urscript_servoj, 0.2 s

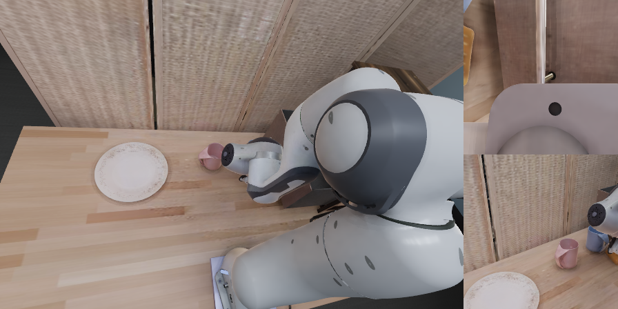R joints 9 1 -15 -162 -86 120 114, 302 -180 145, 0 -86 -51, 0 -51 86, 10. Camera -1 251 804, 49 -30 -82, -16 -95 26
servoj([0.1610, 0.0157, -0.2677, -2.8308, -1.5001, 2.1021, 1.9970])
rq_move(223)

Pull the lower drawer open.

servoj([0.1817, 0.0123, -0.2466, -2.8343, -1.4602, 2.0966, 1.9943])
rq_move(245)
